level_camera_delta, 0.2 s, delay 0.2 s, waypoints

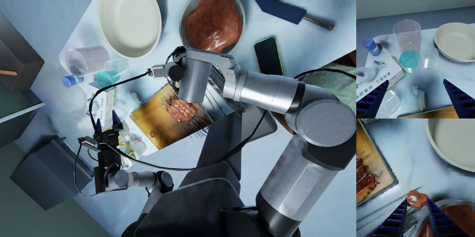R -218 660 -125, -51 86 -10, -17 2 99, 39. L -522 548 -355, -44 56 70, 85 2 52, 103. Camera 787, -28 84 -47, 95 32 0

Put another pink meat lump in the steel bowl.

R532504550502511496461
